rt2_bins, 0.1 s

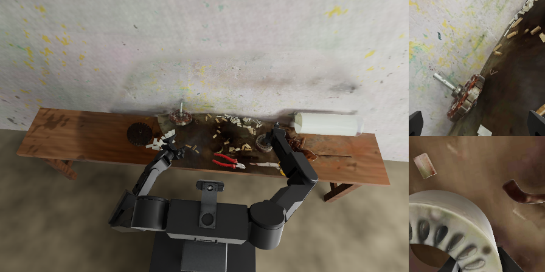R 557 -353 34, 15 -4 -99, -19 -98 1, 28. L 452 183 165, 89 -40 -22, -43 -53 -73, 85. Camera -168 5 1327, 50 3 -87, 8 -100 1

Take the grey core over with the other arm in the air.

0 128 128 128 128 128 128 255 128 128 128 128 128 128 37
